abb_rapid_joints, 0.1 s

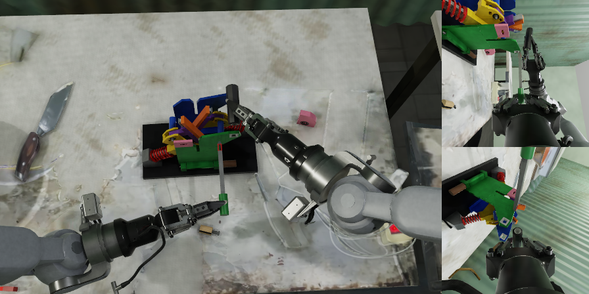R joints 28 28 -99 121 -40 -32 10, 500 -49 209, 75 63 -22, -16 49 86, 22. L joints 155 39 -62 -114 -147 -7 53, 318 -17 174, 28 -96 0, -2 0 100, 16. Camera 119 -7 996, 35 -2 -94, -5 -100 0
T_ROB_R: MoveAbsJ [28.1,28.5,-99.5,120.9,-40.0,-31.9,9.6], vmax, fine, tool0;
T_ROB_R: g_MoveTo 22.3;
T_ROB_L: MoveAbsJ [155.0,38.5,-61.6,-113.6,-146.6,-6.5,53.2], vmax, fine, tool0;
T_ROB_L: g_MoveTo 15.9;

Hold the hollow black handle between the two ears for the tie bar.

T_ROB_R: MoveAbsJ [25.0,27.7,-96.4,120.5,-41.8,-31.1,8.6], vmax, fine, tool0;
T_ROB_R: g_MoveTo 0.0;
T_ROB_L: g_MoveTo 0.0;
